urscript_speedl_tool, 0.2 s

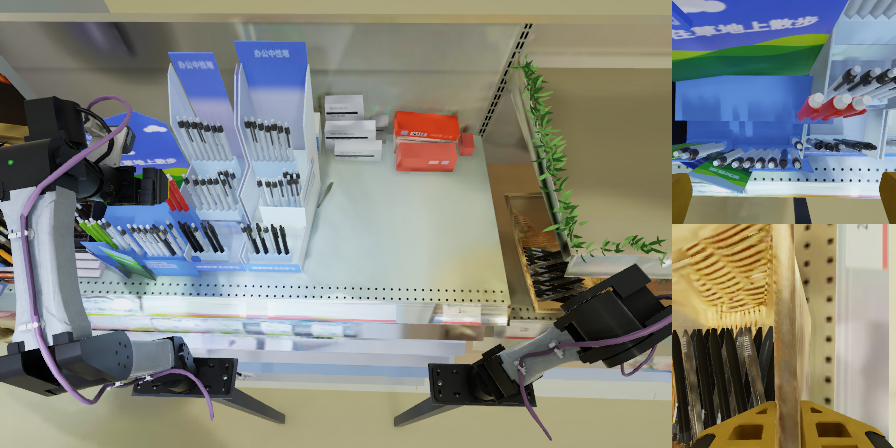R 569 944 279, 49 78 39, 1 44 -90, 6. L -377 610 406, 1 89 46, 100 0 -1, 93. Camera 1033, -2 88 48, 100 2 0

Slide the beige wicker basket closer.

speedl(in_tool([0.137, 0.092, 0.051, 0.25, -0.16, -0.46]), a=5) # right
rq_move(255) # right
speedl(in_tool([0.000, 0.000, 0.000, 0.00, 0.00, 0.00]), a=5) # left
rq_move(0) # left
